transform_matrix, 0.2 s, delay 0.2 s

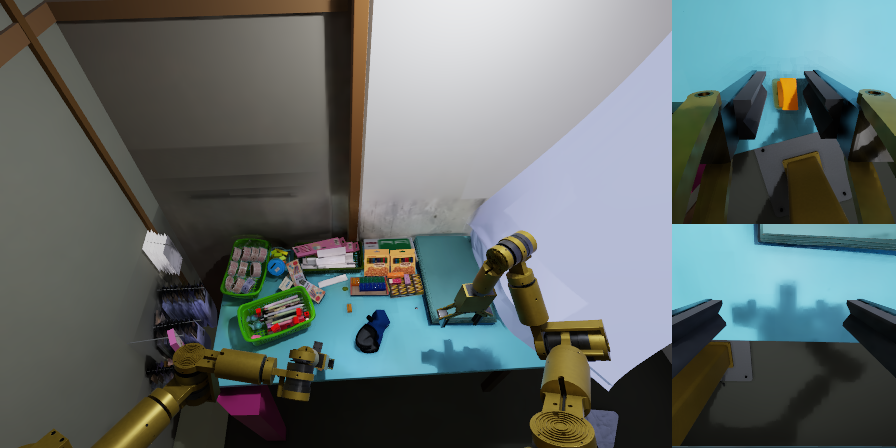R 436 -451 151, 3 1 -100, 2 -100 -1, 91. L 388 -8 25, 30 -7 -95, -26 -97 -1, 31. Camera -41 -56 1217, 65 -2 -76, -5 -100 -1
right matrix: 0.999 0.017 0.026 0.436 0.017 -1.000 0.014 -0.451 0.027 -0.013 -1.000 0.151; gripper: 0.091
left matrix: 0.918 -0.262 0.298 0.388 -0.252 -0.965 -0.070 -0.008 0.306 -0.010 -0.952 0.025; gripper: 0.031

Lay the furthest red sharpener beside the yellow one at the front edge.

left matrix: 0.917 -0.263 0.301 0.389 -0.253 -0.965 -0.073 -0.007 0.309 -0.009 -0.951 0.049
